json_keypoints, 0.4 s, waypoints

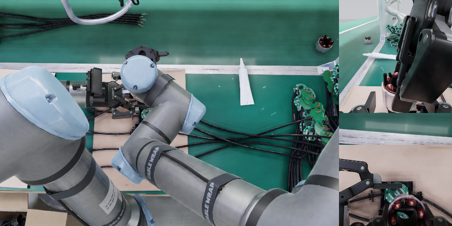R 452 83 90, 25 2 -97, 9 -100 0, 47. L 451 95 85, 9 -96 -26, -100 -9 0, 68. Camera 78 -7 973, 34 3 -94, 2 -100 -2
{"right": {"points": [421.3, 80.5, 205.9, 448.8, 116.8, 89.8, 454.8, 49.6, 89.9]}, "left": {"points": [440.5, 210.4, 116.1, 407.3, 91.0, 85.0, 494.8, 99.1, 84.7]}}

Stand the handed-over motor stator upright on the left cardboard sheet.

{"right": {"points": [421.1, 80.5, 205.9, 450.4, 96.9, 89.9, 452.9, 69.5, 89.9]}, "left": {"points": [441.1, 198.8, 116.1, 431.7, 81.5, 85.2, 471.7, 85.2, 85.1]}}
